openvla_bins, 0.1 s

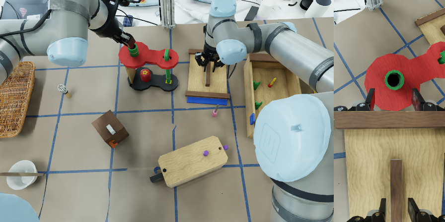R 180 -179 910, 5 41 91, 99 7 -8, 34. L -143 -232 724, 24 9 97, 84 47 -25, 54. Camera 817, -4 -41 -91

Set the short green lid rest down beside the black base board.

128 128 128 128 128 128 98 128 128 128 128 128 128 156
